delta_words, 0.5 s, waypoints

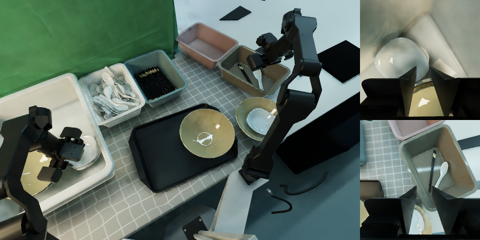R 343 556 600, -14 93 34, 92 0 39, 31. L -396 654 216, 3 100 -3, -14 -3 -99, 28. Camera 745, 0 86 51, 100 0 0

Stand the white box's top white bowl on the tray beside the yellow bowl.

R right 0 open 1 L left 3 down 32 near 6 cw 1 tipleft 1
